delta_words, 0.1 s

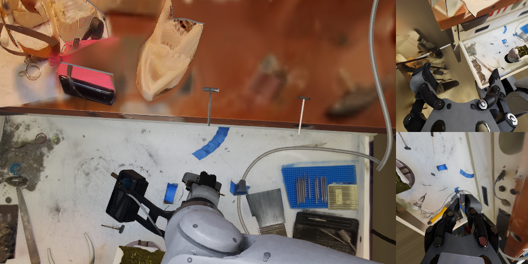R -75 789 76, -10 90 42, 37 -36 85, 11. L -623 641 4, 37 60 71, 89 0 -46, 121. Camera 998, -9 97 21, 100 9 0

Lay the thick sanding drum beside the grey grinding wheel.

R left 2 up 28 away 1 tipaway 1 cw 9 tipleft 1 close 11
